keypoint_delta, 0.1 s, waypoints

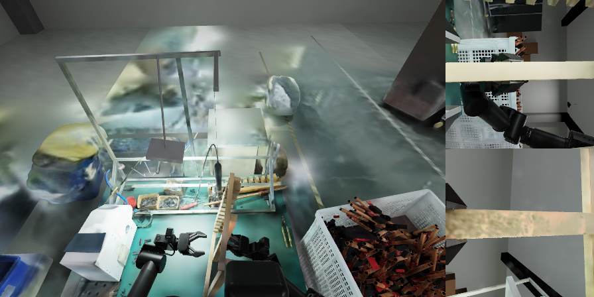R -5 991 397, -82 -57 10, 12 0 99, 30. L -99 1055 400, 100 -5 -7, -7 2 -100, 69. Camera 1303, -1 71 70, 100 1 0

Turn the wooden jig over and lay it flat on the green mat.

R512482484491519538485518479 L467509493499500501501501492
